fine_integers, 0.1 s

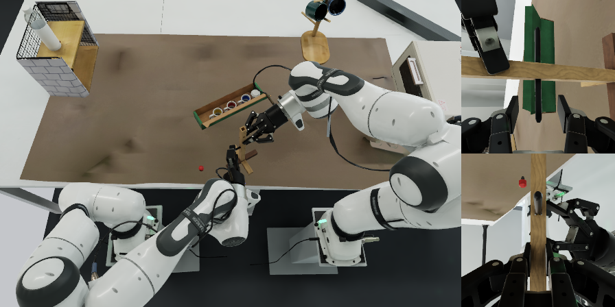R 244 -23 190, -45 79 -41, -87 -49 1, 19. L 214 14 143, 95 1 -32, -31 -19 -93, 48. Camera -203 21 1079, 40 0 -92, 1 -100 0
24391,-2271,19009,-19521,11452,12630,1857,21419,1405,14254,-16036,13215,-11465,4813

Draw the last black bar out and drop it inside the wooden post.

24382,-2568,18720,-19624,11504,12547,42,21524,1623,14158,-15653,13408,-11585,4797
